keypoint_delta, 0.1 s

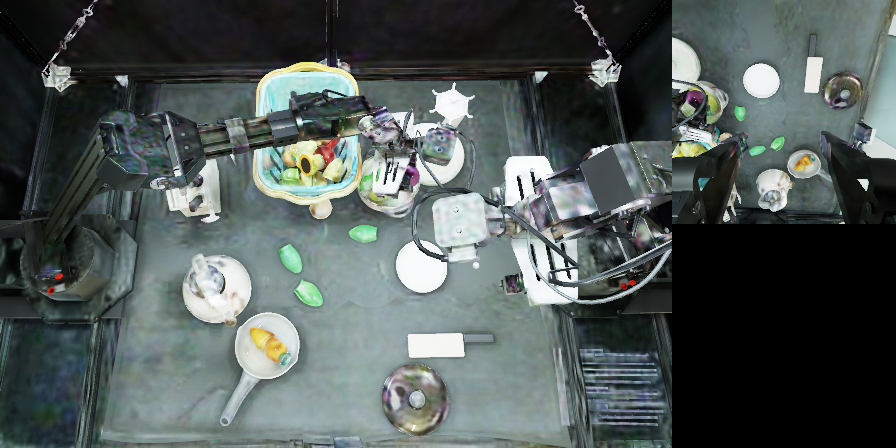R 202 556 144, -9 100 0, 5 0 -100, 61. L 141 812 355, 50 86 -12, 24 -1 97, 35. Camera 910, 1 95 31, 100 -1 0

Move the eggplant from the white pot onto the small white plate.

L507499482489503464504503531
